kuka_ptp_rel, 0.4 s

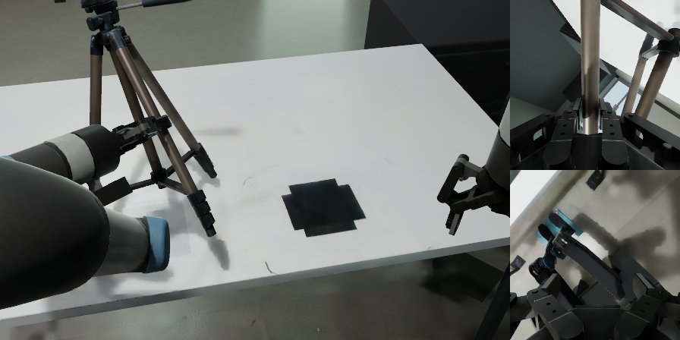R joints -204 -117 115 -89 -89 19, 331 -246 314, 2 1 -100, -67 -74 -2, 85. L joints -188 -57 106 -214 -128 147, 695 137 271, 67 -71 -21, 44 61 -66, 19. Camera -65 107 804, 75 -13 -64, -17 -99 0

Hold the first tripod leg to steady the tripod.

L: PTP_REL {A1 2.13, A2 4.11, A3 -1.19, A4 -5.18, A5 -4.19, A6 8.24}
L: GRIP(0.0)
